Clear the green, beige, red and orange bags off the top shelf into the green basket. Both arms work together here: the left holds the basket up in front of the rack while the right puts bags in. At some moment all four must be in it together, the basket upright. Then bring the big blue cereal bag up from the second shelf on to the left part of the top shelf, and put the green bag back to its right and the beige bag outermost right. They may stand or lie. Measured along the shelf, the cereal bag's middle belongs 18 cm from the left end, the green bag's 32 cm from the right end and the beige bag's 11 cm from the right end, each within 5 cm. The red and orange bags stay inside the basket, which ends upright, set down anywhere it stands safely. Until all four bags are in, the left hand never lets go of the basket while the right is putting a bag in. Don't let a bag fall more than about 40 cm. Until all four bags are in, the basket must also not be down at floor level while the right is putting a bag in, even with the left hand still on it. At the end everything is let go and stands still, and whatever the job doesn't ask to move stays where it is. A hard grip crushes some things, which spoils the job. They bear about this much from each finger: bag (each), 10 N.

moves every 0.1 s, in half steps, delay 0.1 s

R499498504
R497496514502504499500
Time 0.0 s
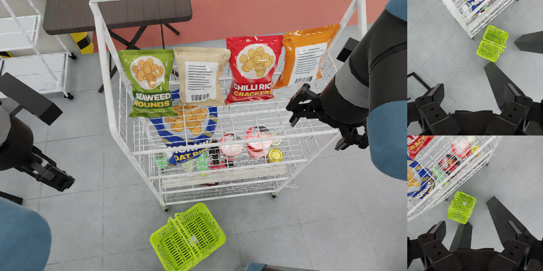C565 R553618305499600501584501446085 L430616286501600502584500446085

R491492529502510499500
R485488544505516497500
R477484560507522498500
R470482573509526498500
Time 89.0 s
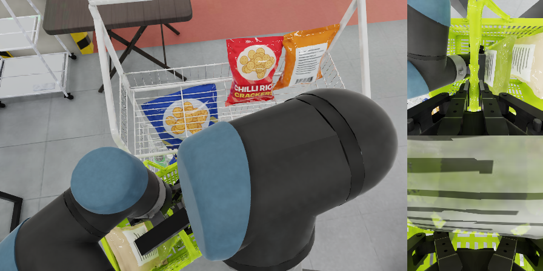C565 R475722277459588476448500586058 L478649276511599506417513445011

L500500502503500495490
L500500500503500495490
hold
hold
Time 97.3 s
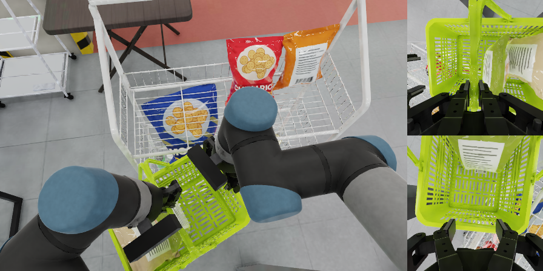C565 R509661297489599493439499579058 L479649276524596514420528447011

R501490504500498500500
R501490504
R501490504
R503492505
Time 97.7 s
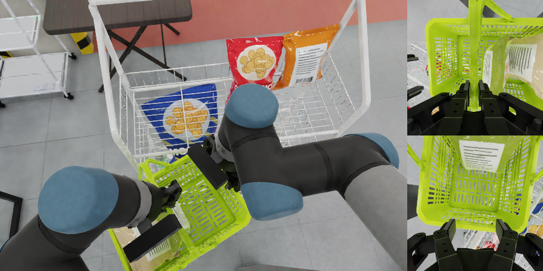C565 R509660297489599493438499579058 L479649276524596514420528447011

R503490505501498502500
R503490505
R501490504
R501490504
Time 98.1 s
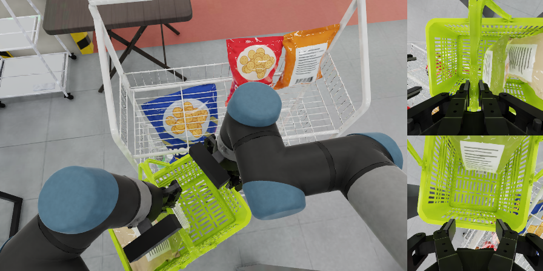C565 R509659297489599493438499578058 L479649276524596514420528447011

R501490504
R501490504
R503490505
R503490503502498500500
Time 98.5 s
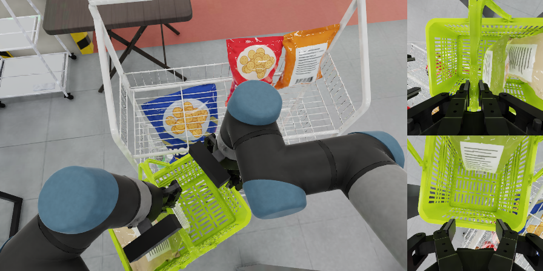C565 R509658297489599492438499578058 L479649276524596514420528447011

R503492503
R501494504
R501496504
R501496504
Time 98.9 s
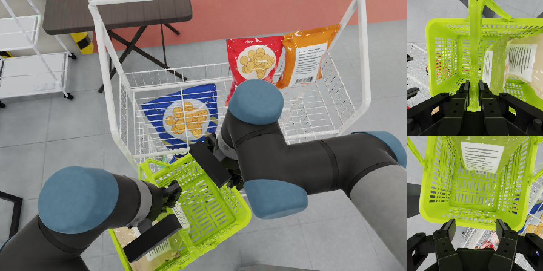C565 R509657297489599493437498578058 L479649276524596514420528447011

hold
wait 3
R501498504500496500500
R502496509502494500500
R504494516502490500500
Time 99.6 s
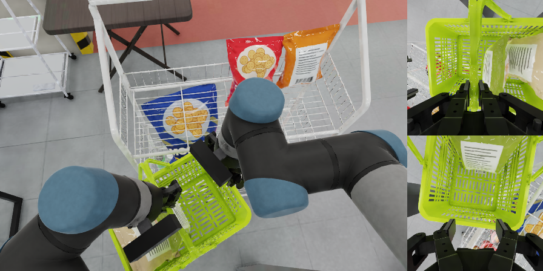C565 R510657298488599493436498577058 L479649276524596514420528447011

R505494522504486501500
R506494526504482501500
R507494531505478503500
R510492535505476503500
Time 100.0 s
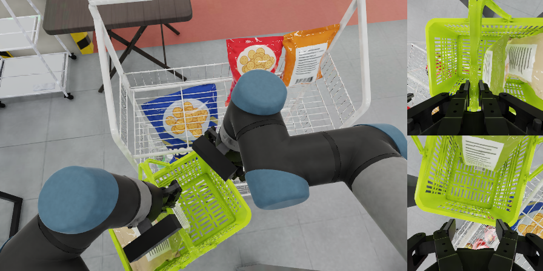C565 R510655302488599495429496570058 L479649276524596514420528447011

R510490542506472501500
R512490544506470501500
R515490549508468502500
R518490552508466502500
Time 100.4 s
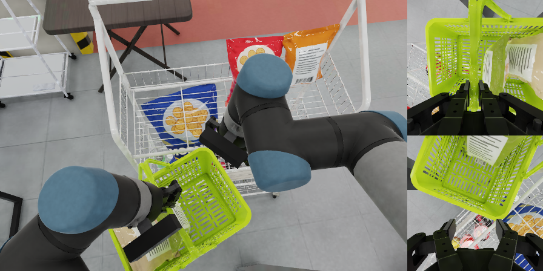C565 R512653309488599496418492556058 L479649276524596514420528447011

R520488554510462500500
R521488557510460500500
R522488559510458500500
R525488564510458500500
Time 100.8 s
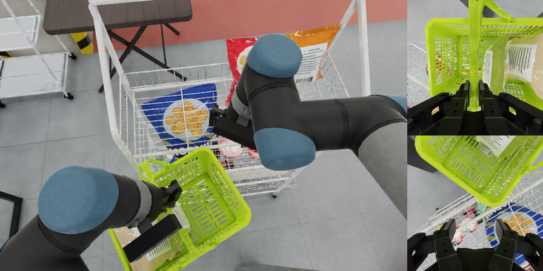C565 R516651319487599500407488534058 L479649276524596514420528447011

R527488564510456500500
R531488565511454499500
R533488566511452499500
R537488569511452497500
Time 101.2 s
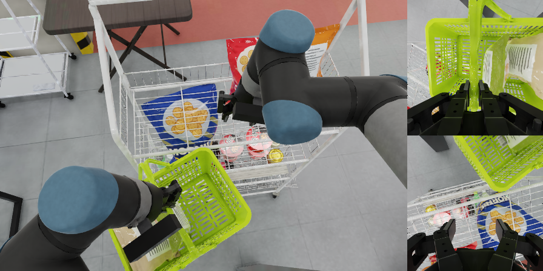C565 R521648331487599503401487506058 L479649276524596514420528447011

R539490569511452497500
R540490570511450497500
R543490568511450497500
R547490569514450495500
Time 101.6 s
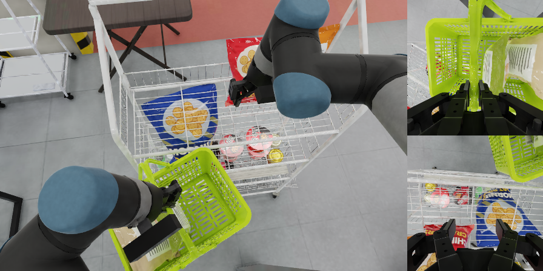C565 R528646344488599506404490474058 L479649276524596514420528447011

R547492567512450495500
R549492568512448495500
R550494566510448492500
R552494564512450493500
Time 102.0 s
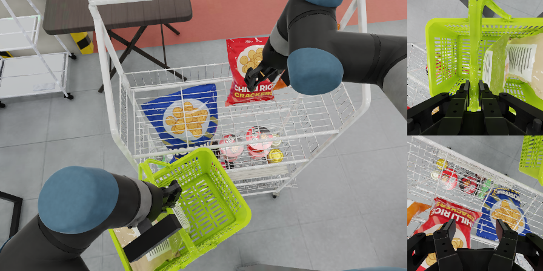C565 R537643356488599511417496444058 L479649276524596514420528447011

R555496561510452492500
R555496559510452492500
R555496559511452490500
R556496557511454490500
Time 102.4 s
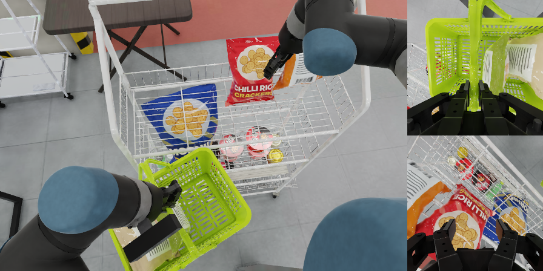C565 R547642367490598514439505421058 L479649276524596514420528447011

R557498553509454490500
R556500549509456490500
R554500548509458490500
R553500546509460490500
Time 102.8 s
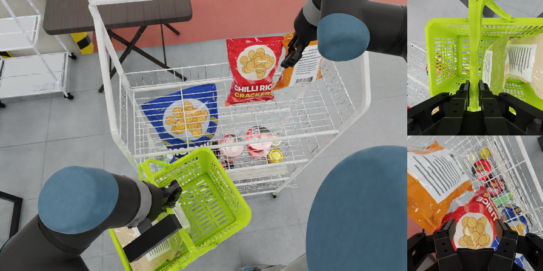C565 R558641377491598518465514407058 L479649276524596514420528447011

R552500542506462491500
R551502537504464491500
R547502534504466491500
R543502533504468491500
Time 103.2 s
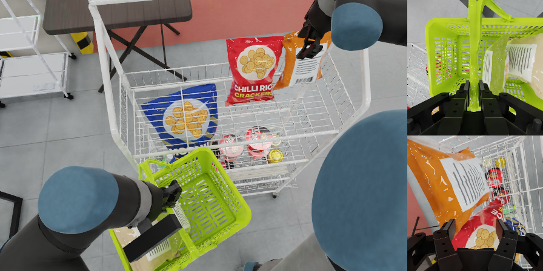C565 R567640384493598520489520403058 L479649276524596514420528447011

R542502529504472491500
R539504526504474493500
R534506523504478493500
R530504520503480495500
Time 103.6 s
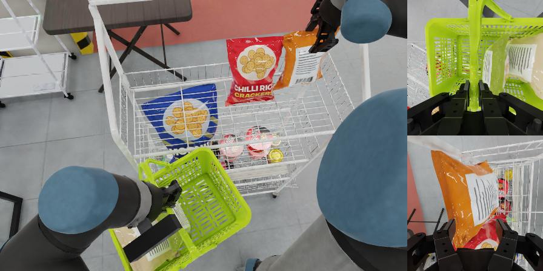C565 R574640389494597522508523403058 L479649276524596514420528447011

R525504516503484495500
R519504513501486496500
R514504510500490498500
R509504506
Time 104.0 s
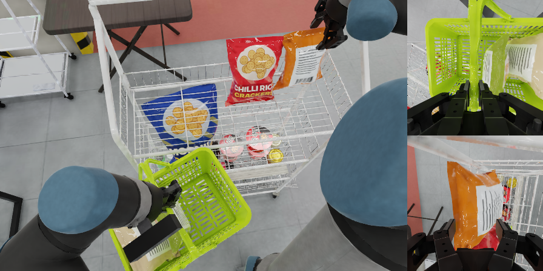C565 R579640392495597524518524405058 L479649276524596514420528447011

R503506503
R500506502
R500504500
R500504500
R500504500
hold
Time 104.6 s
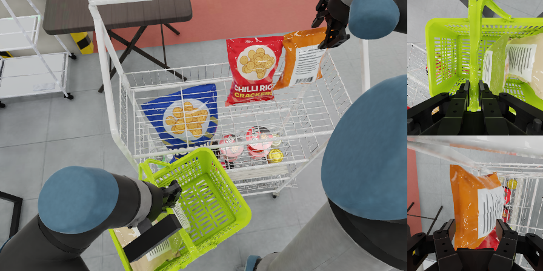C565 R580640393495597524520524405058 L479649276524596514420528447011

hold
hold
R500502500500500500527
R500502500500500500527
R500504500500500500525
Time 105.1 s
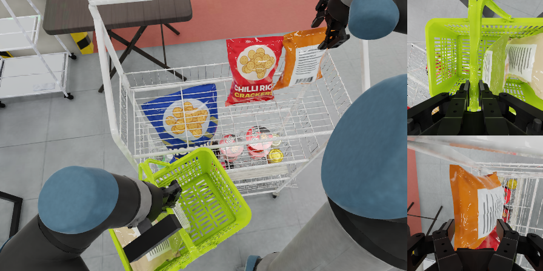C565 R580640393495597524520524405066 L479649276524596514420528447011

R500506500500500500513
R500514502498500500500
R498522501
R498526501496500499500
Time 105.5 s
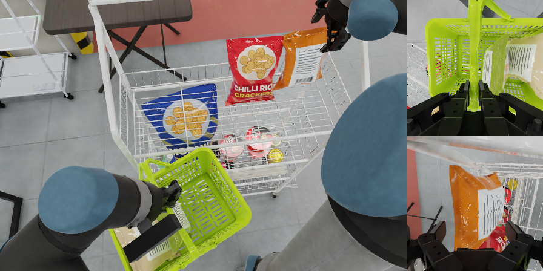C565 R580641393495597523520524405085 L479649276524596514420528447011

R498522501
R498516500496500499500
R497512495496500499500
R498512491494500499500
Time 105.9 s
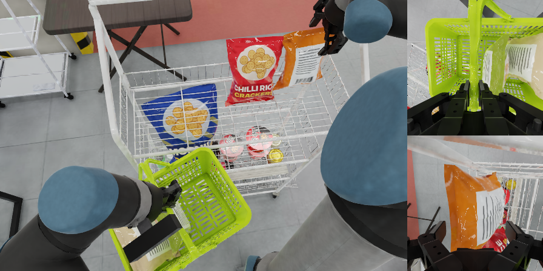C565 R580645393495598521520522404085 L479649276524596514420528447011

R498512491
R498512491494498499500
R496510491
R498508491494500499500
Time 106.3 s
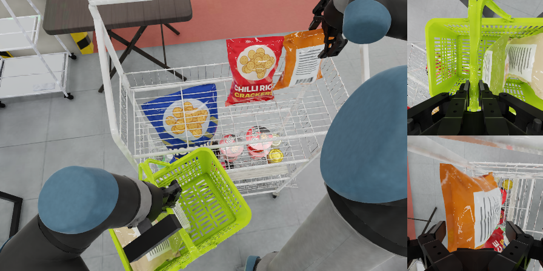C565 R580647392496598519520519404085 L479649276524596514420528447011

R498508493
R497504495
R497502495496498499500
R498502493492498498500
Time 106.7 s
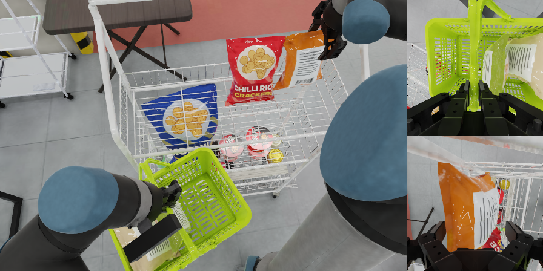C565 R580648391496599517520517403085 L479649276524596514420528447011

R498502493490498498500
R498500493492500498500
R498500493492500498500
R498500493492500498500
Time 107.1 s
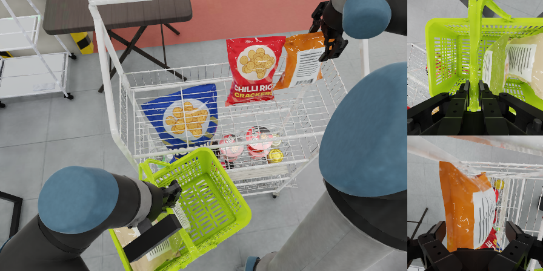C565 R581648389497599511520512403085 L479649276524596514420528447011

R497500495492500498500
R497500495492500498500
R497500495492500498500
R497502495492498498500
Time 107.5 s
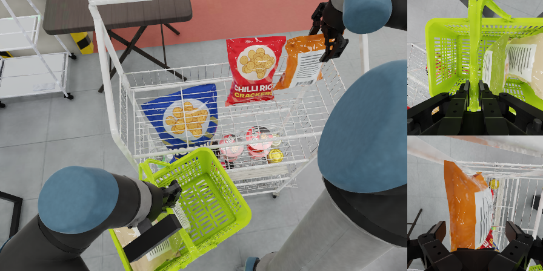C565 R581648388498600506520507402085 L479649276524596514420528447011

R497502497492500498500
R497504497492500498500
R497502497492500498500
hold
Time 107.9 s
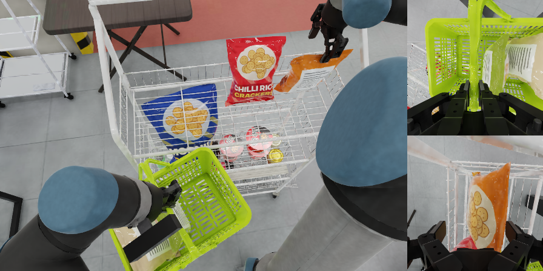C565 R581649387499600501520502402085 L479649276524596514420528447011

hold
hold
hold
hold
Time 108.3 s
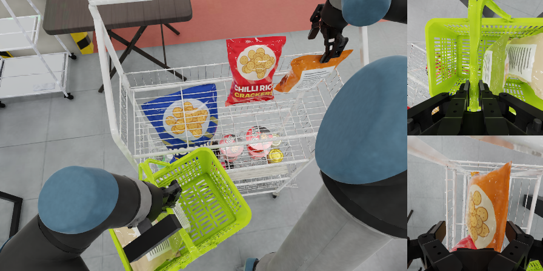C565 R581649387500600500520500402085 L479649276524596514420528447011

hold
hold
R500510500500500500481
R500516500500500500481
R500520500500500500483
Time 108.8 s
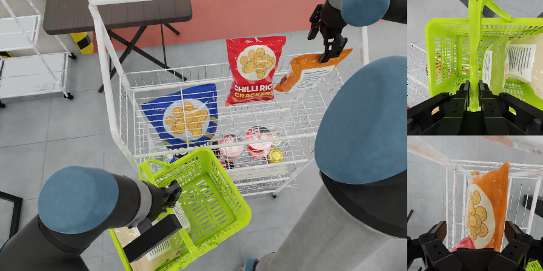C565 R581649387500600500520500402076 L479649276524596514420528447011

R500520500
R500520498
R499520498
R499518498
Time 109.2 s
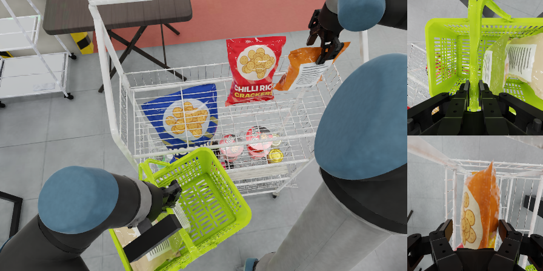C565 R581652388500600500520500402066 L479649276524596514420528447011

R499516498
R501516496
R501516496
R501516496
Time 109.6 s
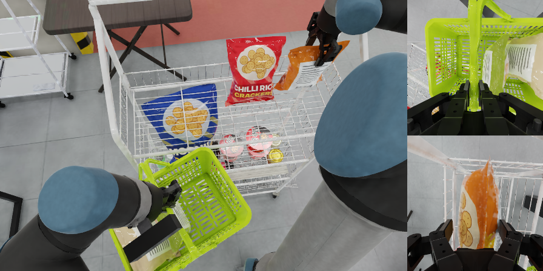C565 R581654388500600500520501402066 L479649276524596514420528447011

R500514498
R501512496
R501510496
R499510496
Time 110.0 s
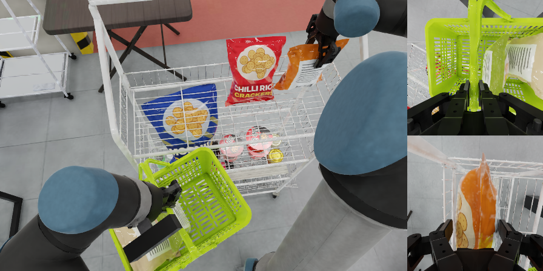C565 R581656388500600500520500402066 L479649276524596514420528447011

R500510498
R500510498
R500510498
R501510496
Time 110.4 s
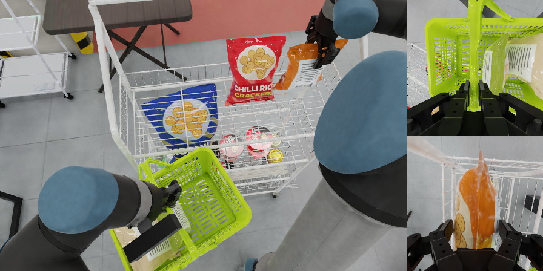C565 R581657388500600500520500402066 L479649276524596514420528447011

R501510496
R501510496
R501510496
R501512496
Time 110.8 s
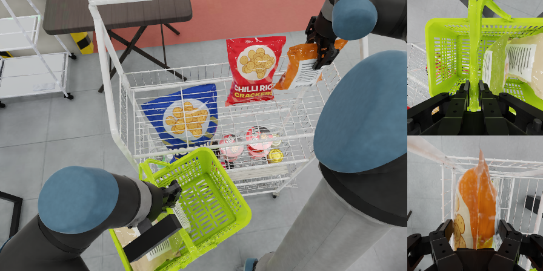C565 R581658388500600501520501402066 L479649276524596514420528447011

R501512496
R501510496
R501510496
R501510496
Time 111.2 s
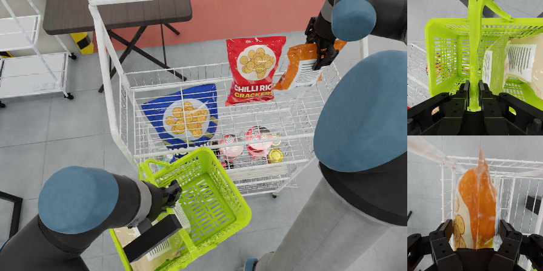C565 R581658388500600501520501402066 L479649276524596514420528447011

R499508496
R499508494
R499508494
R501508496
R501508496
R501508496
R499508494
R499508494
R499508494
R501506496
R501506496
R499504496498500500492
R499504494498500500492
R499504494498500501493
R501504496
R501504496
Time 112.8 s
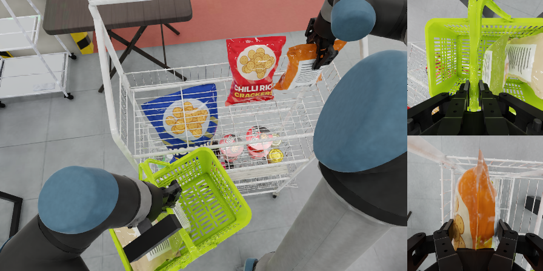C565 R581658388500600500521500402058 L479649276524596514420528447011

R501506496
R501506496
R501506496
R501506496
R501506496
R501506496
R501506496
R501506496
R501506496
R501506496
R502466484
R501384455
R501310422
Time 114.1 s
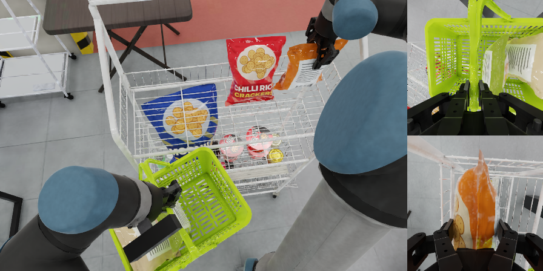C565 R580654386500600500521500402058 L479649276524596514420528447011

R499320421
R501400453
R501470486
R504496499
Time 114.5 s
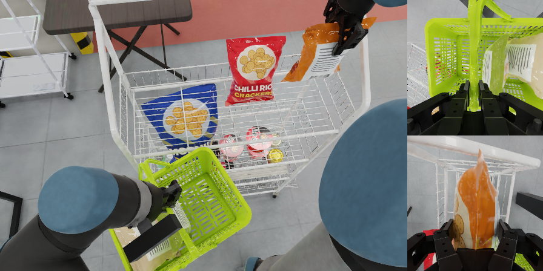C565 R580629375500600499521499402058 L479649276524596514420528447011

R504496499
R502498500
hold
hold
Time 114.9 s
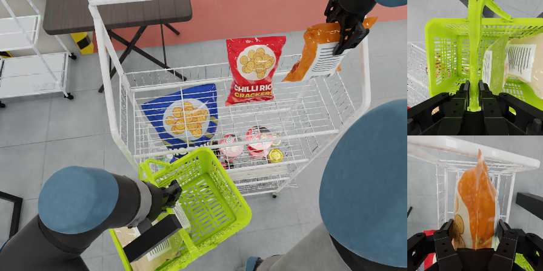C565 R580629375500600500521500402058 L479649276524596514420528447011

R497498497
R485498492500504500500
R471498485500510502500
R450498475499516504500
R434498467499520506500
R420498458499522506500
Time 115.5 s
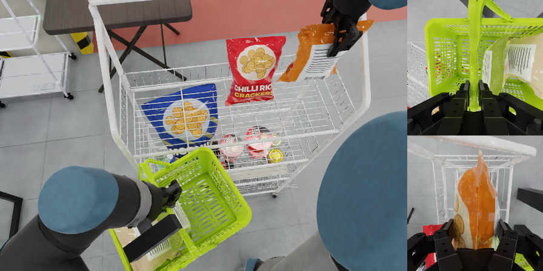C565 R575628372498600500514500401058 L479649276524596514420528447011

R410500447496526507500
R402500437496530507500
R396502429494534509500
R390502421494536509500
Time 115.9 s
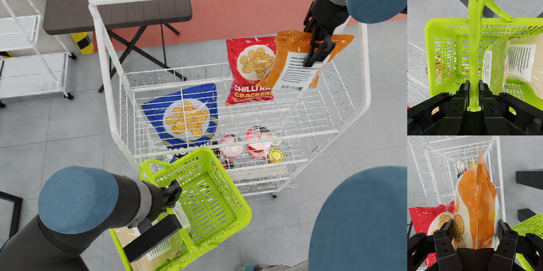C565 R559628363494600499496499400058 L479649276524596514420528447011

R387504414492538508500
R387506406492540508500
R391510399490540508500
R396512394487542509500
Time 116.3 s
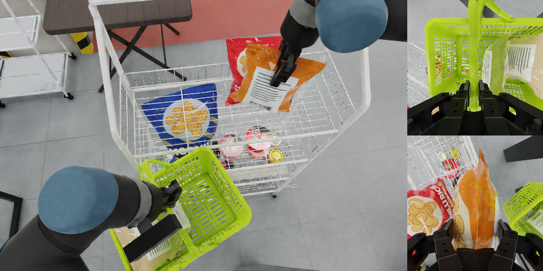C565 R539628347488599497472493404058 L479649276524596514420528447011

R402514389486542507500
R407514386486542507500
R411516385486538505500
R419518387484538506500
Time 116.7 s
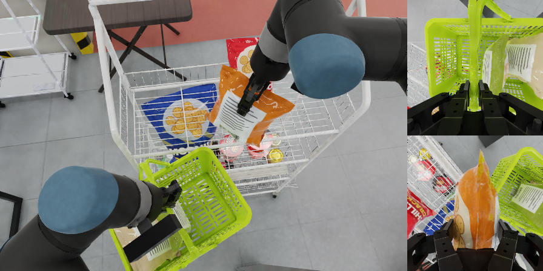C565 R522630328482598493448484416058 L479649276524596514420528447011

R428520390484536504500
R438522394483536504500
R446520400485532502500
R453520408485528502500
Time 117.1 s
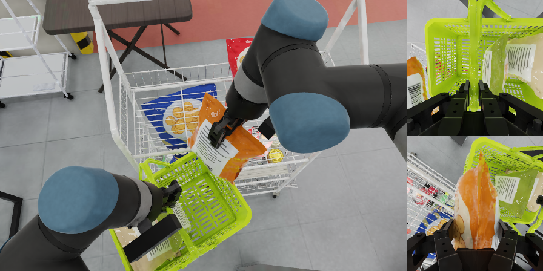C565 R509633309477597489431475432058 L479649276524596514420528447011

R460518418487524501500
R468518430487522501500
R475516442490518500500
R482514454492512500500
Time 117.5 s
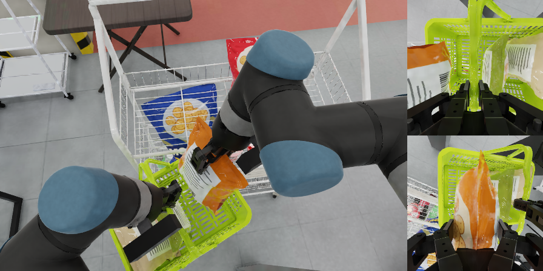C565 R502636295474595486421470446058 L479649276524596514420528447011

R489510470494506499500
R496506484
R498504493
R499504496
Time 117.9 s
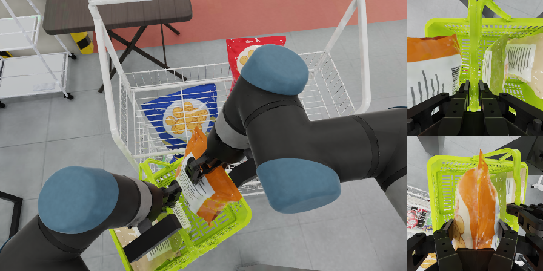C565 R501637291473595484419469451058 L479649276524596514420528447011

R499504496
R499504496
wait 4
R500508502
R496530507
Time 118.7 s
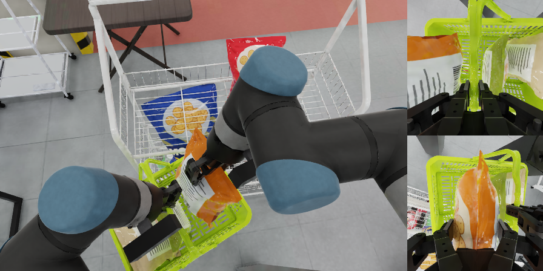C565 R500637290473595484419469451058 L479649276524596514420528447011

R491560512500500498500
R486590515503500497500
R485610513503500495500
R484624504503500495500
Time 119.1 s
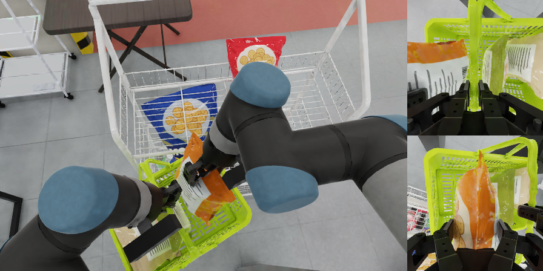C565 R499649292475596484418470450058 L479649276524596514420528447011

R485626494504500493500
R487622485503500495500
R491610479503500495500
R496592476
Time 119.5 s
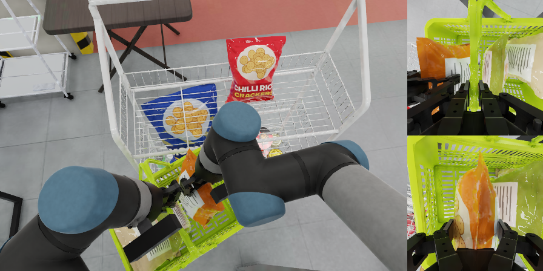C565 R496672291478597487417475450058 L479649276524596514420528447011

R498570477503500497500
R500542484
R498518491
R498504500
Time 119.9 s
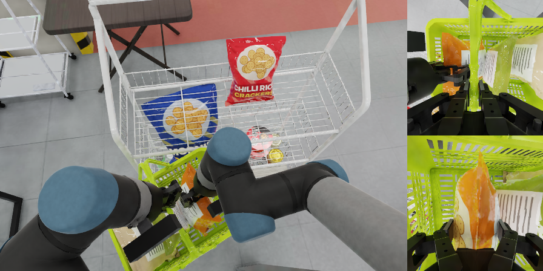C565 R496683287480597488417477449058 L479649276524596514420528447011

hold
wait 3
R500498502500500500508
R500498502500500500508
R500500502500500500507
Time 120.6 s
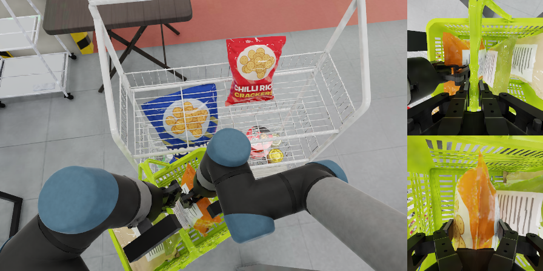C565 R496684287480597488417477449062 L479649276524596514420528447011

hold
hold
hold
hold
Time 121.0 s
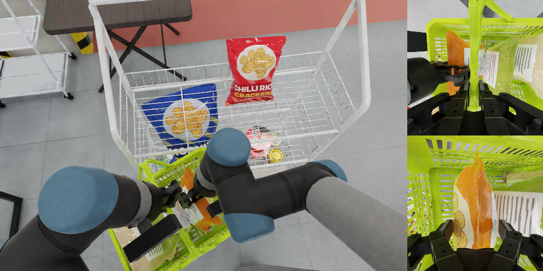C565 R496684287480597488417477449066 L479649276524596514420528447011

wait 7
R501490502
R505468512
R511436521
R518406529
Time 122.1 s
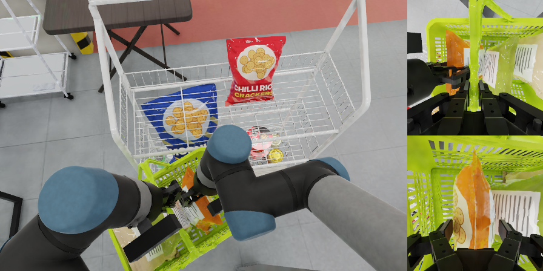C565 R496680288480597487417477449066 L479649276524596514420528447011

R523386524
R527378517
R527384507
R525402500
